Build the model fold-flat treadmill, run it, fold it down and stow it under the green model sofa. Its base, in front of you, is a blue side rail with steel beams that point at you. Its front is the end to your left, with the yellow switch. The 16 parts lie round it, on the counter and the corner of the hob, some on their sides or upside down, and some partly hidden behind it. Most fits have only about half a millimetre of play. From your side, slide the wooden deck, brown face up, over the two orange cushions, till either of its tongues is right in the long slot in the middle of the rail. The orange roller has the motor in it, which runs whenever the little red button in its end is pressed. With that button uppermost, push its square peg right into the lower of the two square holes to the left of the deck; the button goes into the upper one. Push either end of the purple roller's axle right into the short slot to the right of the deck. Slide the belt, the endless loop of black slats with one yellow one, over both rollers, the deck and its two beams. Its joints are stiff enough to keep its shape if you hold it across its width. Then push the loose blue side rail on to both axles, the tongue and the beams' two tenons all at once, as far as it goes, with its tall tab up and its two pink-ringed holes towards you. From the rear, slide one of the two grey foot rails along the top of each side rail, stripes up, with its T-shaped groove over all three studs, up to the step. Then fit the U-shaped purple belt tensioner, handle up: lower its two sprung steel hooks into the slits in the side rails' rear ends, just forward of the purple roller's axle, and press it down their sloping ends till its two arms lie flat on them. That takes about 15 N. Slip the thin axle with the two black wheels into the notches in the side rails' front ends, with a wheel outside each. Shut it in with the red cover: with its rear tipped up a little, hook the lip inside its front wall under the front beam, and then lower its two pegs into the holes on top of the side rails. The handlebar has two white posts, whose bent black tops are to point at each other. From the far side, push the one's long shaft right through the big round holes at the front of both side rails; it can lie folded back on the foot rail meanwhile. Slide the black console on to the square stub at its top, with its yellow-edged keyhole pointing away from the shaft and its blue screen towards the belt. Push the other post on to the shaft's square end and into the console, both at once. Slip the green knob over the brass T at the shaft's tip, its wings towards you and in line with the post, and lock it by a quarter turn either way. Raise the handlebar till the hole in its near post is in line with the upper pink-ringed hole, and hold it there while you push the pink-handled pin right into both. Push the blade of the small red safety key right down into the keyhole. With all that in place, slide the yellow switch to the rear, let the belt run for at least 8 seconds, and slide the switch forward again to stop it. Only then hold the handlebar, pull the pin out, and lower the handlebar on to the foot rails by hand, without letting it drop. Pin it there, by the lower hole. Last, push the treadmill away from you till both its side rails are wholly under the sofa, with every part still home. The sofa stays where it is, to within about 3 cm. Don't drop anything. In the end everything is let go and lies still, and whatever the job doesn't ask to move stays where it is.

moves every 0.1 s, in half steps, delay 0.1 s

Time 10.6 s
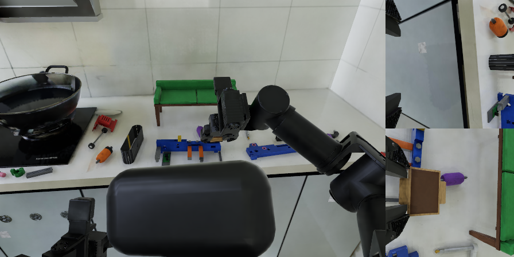C533 R520623419494580560600501509043e591594343 L442657361505557582600501493082e428647241

R468502450
R453506436500500500490
R476502463
R472506463502502498490e504464504
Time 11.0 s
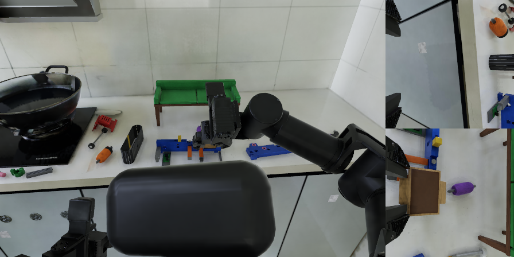C533 R514624410495580560600501507043e593589343 L442657361505557582600501493082e428647241

R466510456e500458506
R460512450500502498490
R474510465
R477514481
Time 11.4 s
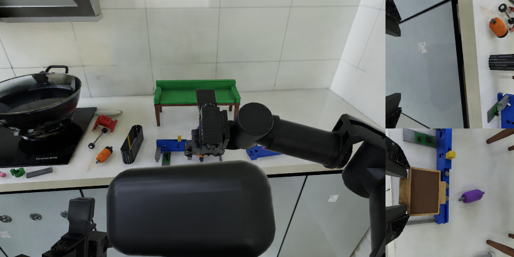C533 R508626402497580560600501504043e592584344 L442657361505557582600501493082e428647241

R478518491500502500490
R480520493e486474507
R486518495500504498490e488466505
R492508498
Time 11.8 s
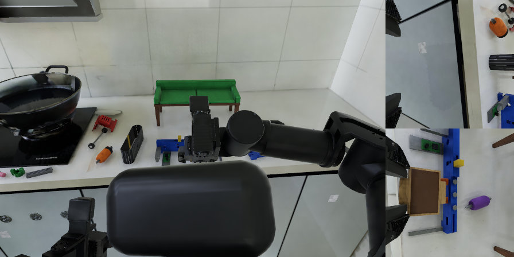C533 R504629401498580560600501502043e590582345 L442657361505557582600501493082e428647241

R492506502
R498506508e498470502
R499506512e498462500
R503504514
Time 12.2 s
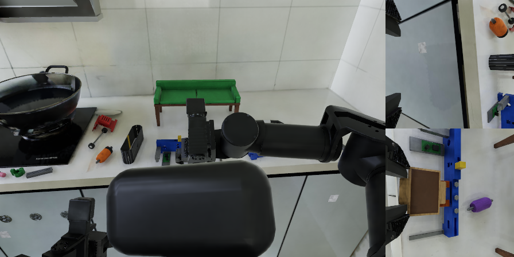C533 R503631402498580561600500502043e588577346 L442657361505557582600501493082e428647241

R499504512
R500502508e496482500
R500500504e500482500
hold
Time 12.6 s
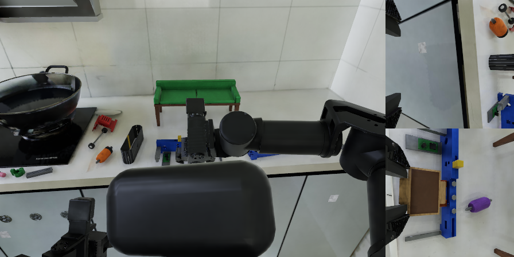C533 R503631403499580561600500502043e587574346 L442657361505557582600501493082e428647241

hold
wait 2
R500502500500498500490
R500504502498496500490
R502502508
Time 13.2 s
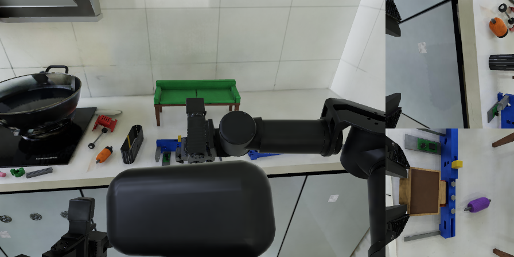C533 R503632403498580560600500503043e587572346 L442657361505557582600501493082e428647241

R503500514e496468498
R502500510e494462498
R506500510
R503500514
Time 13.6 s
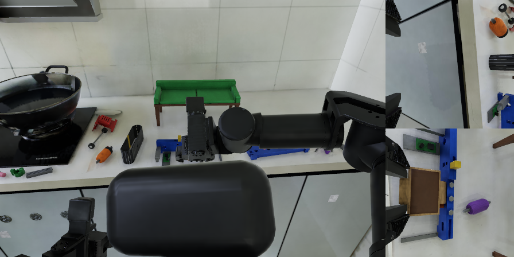C533 R503632405498580560600500504043e586568345 L442657361505557582600501493082e428647241

R501500512
R501500512e494480500
R501500514e494476498
R501500512
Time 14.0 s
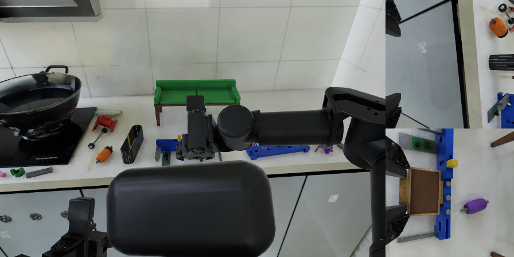C533 R503632407498580560600500504043e586566345 L442657361505557582600501493082e428647241

R504500506
R502500504
R502500502
hold
R504500506500498500490
R503500512500494500490
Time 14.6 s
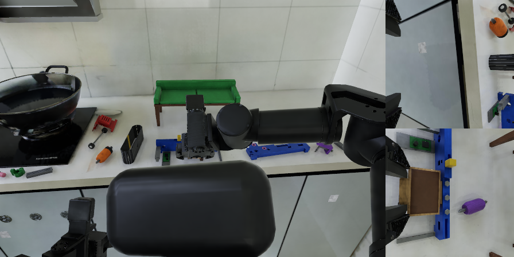C533 R503632408497580560600500504043e585565345 L442657361505557582600501493082e428647241

R504500510
R502500506
Re498490498
R504500502e498490498
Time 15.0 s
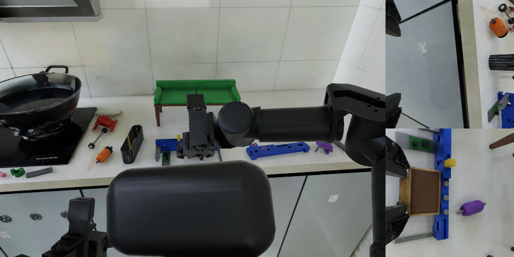C533 R503632409496580560600500506043e585565345 L442657361505557582600501493082e428647241

R504500502
hold
hold
R502500502500500500514 L500470498
R502500502500500500514 L502440496
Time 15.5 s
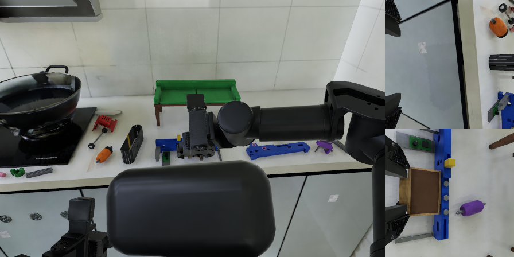C533 R503632410496580560600500506044e585563345 L442657360506559581600501493082e427648244

R502492494500500500512 L500412504
R503482488500500500506 L494414500e396476581
R499478484 L494408498e357446561
R497472480e502474492 L494398494e333416548
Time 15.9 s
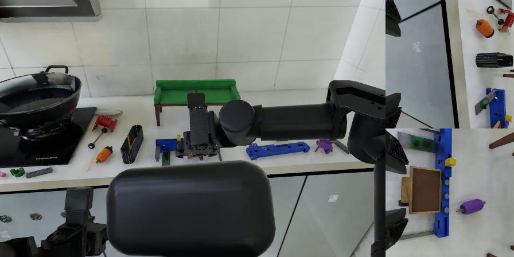C533 R503630408496580560600500506055e586562344 L443643361505556583600501493082e417645255

R497468474e504470490 L494404490e340398540
R499464476 L496424492e378404534
R501480486 L486438509500506502485
R498490496 L473442525504512502485
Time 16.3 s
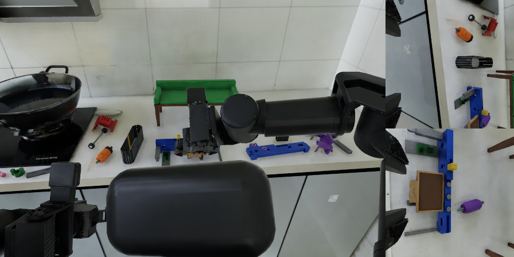C533 R503624404496580560600500506055e587558343 L442627360507557582600500491081e394631262

L471460525506508502487
Re496480496 L464480532504506502477e486482507
Re494478494 L456492544504508500483e492488510
L444492549504506502487
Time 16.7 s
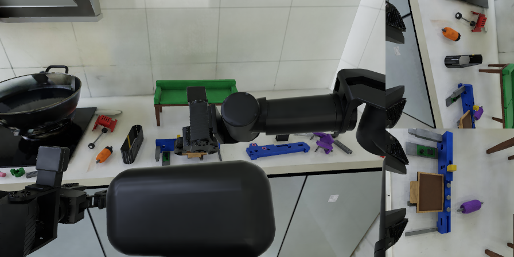C533 R503623404496580560600501506055e587556342 L436622367513555583599501484057e390626266

R502504498 L448498550504506500479
R500504498 L451502556504506500483
L453504554504504500488e499498514
L459508554504506500486e492490502
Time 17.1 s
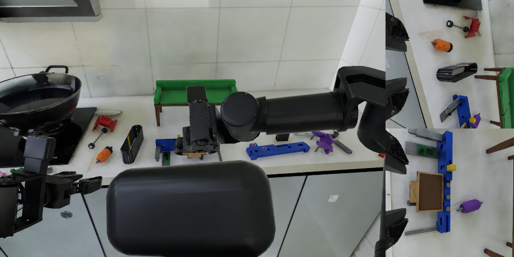C533 R503624404496580560600500506055e586555342 L427622377518553583598502478038e391627270

Re494486498 L455518554504506502489
Re494484496 L460520550502506502492
L472518545502506500500e473464485
L480518539e467458482
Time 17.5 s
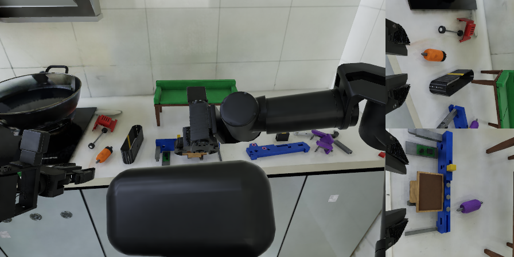C533 R503624404496580560600500506055e586553342 L419624388522550584596503473028e389624270

L483526529498504502500
L489522523
L489514519500502502500
L497510516
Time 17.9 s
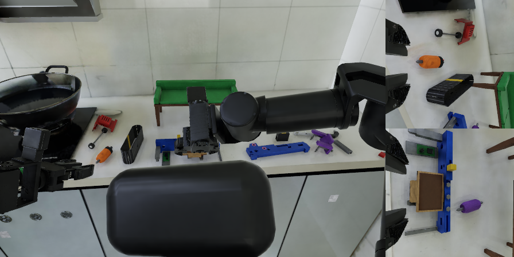C533 R503624404496580560600500506055e586553342 L417628393523551583596504471028e385619269

L497506516
L499506514
L497506512502502500500
L499506512
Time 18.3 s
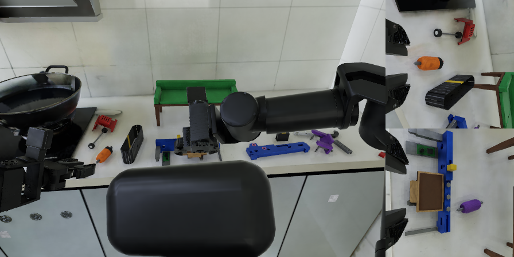C533 R503624404496580560600500506055e586553342 L417629395524550583595504470028e385619270

L497510512
L500508508
L498500506
hold
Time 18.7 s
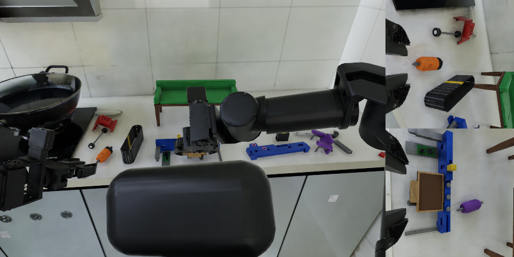C533 R503624404496580560600500506055e586553342 L417631397524550583595504470028e385619271

hold
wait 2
L498500498496498492500
L496500496495498484500
L496498498497498488500
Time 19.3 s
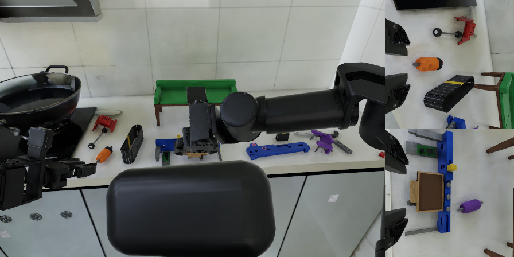C533 R503624404496580560600500506055e586553342 L417631397526550582596499470028e385619271

hold
hold
hold
hold
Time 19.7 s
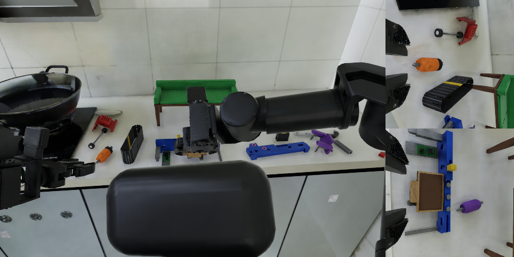C533 R503624404496580560600500506055e586553342 L416631397527550582596497471028e386620272

L507510516
L511518529
L513520529
L509514522
L507512520
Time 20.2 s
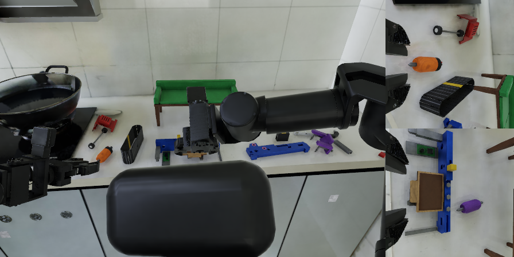C533 R503624404496580560600500506055e586553342 L418634402527550582596496471028e387620275

L507510518
L507508514
L506506510
L504506510
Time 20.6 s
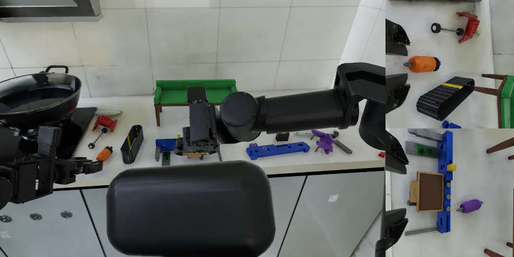C533 R503624404496580560600500506055e586553342 L419635405527550582596496471028e387621277

L503508512
L505508514
L504504508
L502500504500500498472
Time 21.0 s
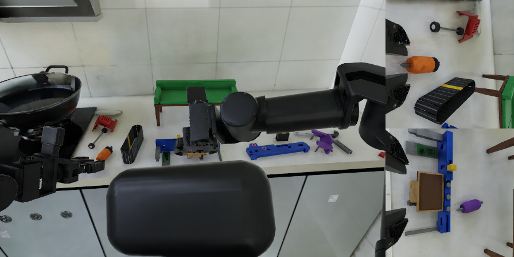C533 R503624404496580560600500506055e586553342 L420637407527551582596496471028e388621279

L500500502500500498472
L502500500500500500480
L502500500500500500493
L502498500500500500493
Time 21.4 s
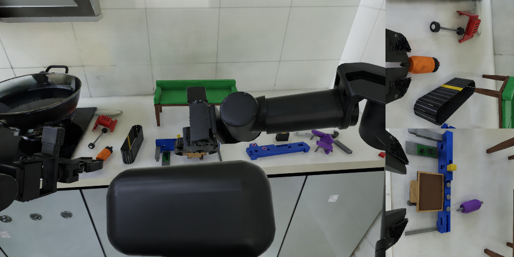C533 R503624404496580560600500506055e586553342 L419637407527550582596496472008e388621279

L502498500500500500493
hold
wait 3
R521470481502490500500 L504472500
R540440464502478500500 L504444500
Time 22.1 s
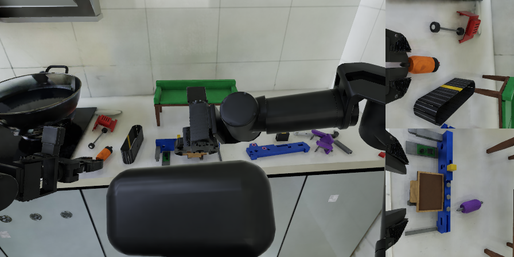C533 R505623402495580559600500509055e590552339 L420636406526552581596495472008e388621281

R557438473504476502500 L514428499504496504493
R559454485504478502500 L524428495506492508493
R567466489502482500500 L541434490504494510493
R542478494502488500500e543514474 L526454495504498506493
